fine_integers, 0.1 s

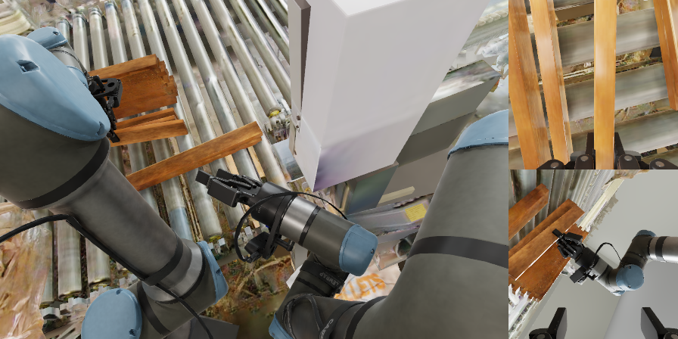R 297 211 242, 26 97 0, -55 15 82, 70. L 436 614 80, -10 -3 -99, -91 -41 11, 16. Camera 67 -10 743, 45 24 -86, 27 -96 -13
29707,21098,24207,-3272,18547,17012,7004,43560,61381,8005,25643,-16621,-1082,1625

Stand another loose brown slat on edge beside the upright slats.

29712,21092,24212,-3277,18542,17012,7045,42776,64059,5673,26867,-15968,-190,43
